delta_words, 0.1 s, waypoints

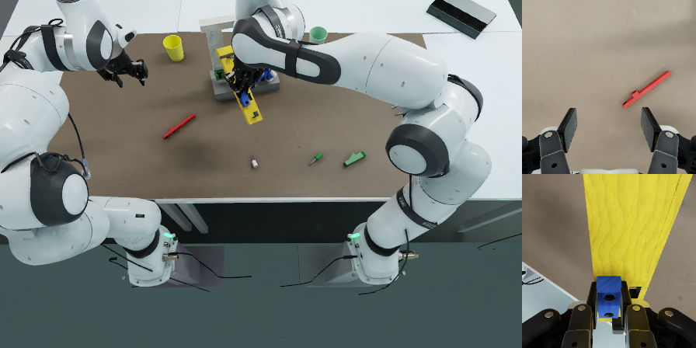R -59 767 612, -16 98 -12, 81 20 55, 22. L -426 799 674, -1 99 10, 100 0 9, 69. Camera 1034, 0 92 40, 100 0 0

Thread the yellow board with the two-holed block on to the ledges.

R left 17 down 5 away 4 tipaway 7 cw 4 tipright 4 close 22 L right 0 tipright 1 open 1
